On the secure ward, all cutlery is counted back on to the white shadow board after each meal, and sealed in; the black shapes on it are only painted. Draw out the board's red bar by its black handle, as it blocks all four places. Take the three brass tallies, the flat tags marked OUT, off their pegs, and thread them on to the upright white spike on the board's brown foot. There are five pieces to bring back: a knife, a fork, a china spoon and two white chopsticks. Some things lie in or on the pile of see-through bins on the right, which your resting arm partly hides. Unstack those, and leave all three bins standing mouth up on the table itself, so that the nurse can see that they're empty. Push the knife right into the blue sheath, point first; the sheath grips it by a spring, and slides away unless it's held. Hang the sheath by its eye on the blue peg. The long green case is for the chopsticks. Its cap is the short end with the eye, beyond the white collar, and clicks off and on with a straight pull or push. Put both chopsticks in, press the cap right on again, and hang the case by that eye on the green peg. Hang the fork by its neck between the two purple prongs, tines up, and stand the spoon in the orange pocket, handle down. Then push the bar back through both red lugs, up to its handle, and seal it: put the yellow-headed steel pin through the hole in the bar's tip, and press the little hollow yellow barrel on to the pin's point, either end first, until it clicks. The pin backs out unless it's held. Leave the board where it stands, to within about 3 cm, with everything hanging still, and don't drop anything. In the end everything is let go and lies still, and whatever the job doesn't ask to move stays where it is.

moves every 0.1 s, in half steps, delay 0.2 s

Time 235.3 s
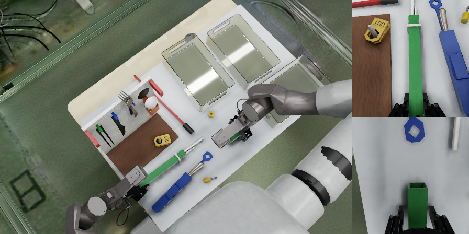C572 R556798333492599494443500582045e621680321 L474798292553577536558499419023e442725188

hold
R500500500500502500460
R500500500500502500460
R500500500500500500467
R500500500500500500472
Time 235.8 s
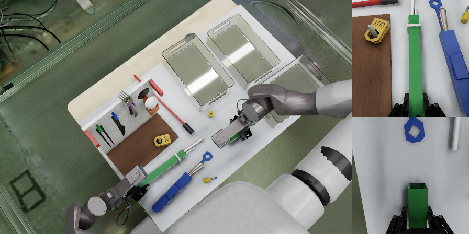C572 R556799333491599494444500583030e621681321 L474798292553577536558499419023e442725188

R500500500500500500471
R500500500500500500471
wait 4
R483496517
R468492533500498500490
R449494549501496503490
R441496555
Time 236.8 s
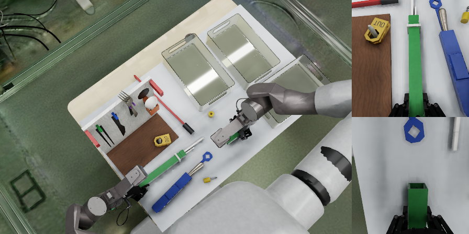C572 R554798335493599493443502582030e620683321 L474798292553577536558499419023e442725188

R438498530
R437498502
R446500480
R451502471
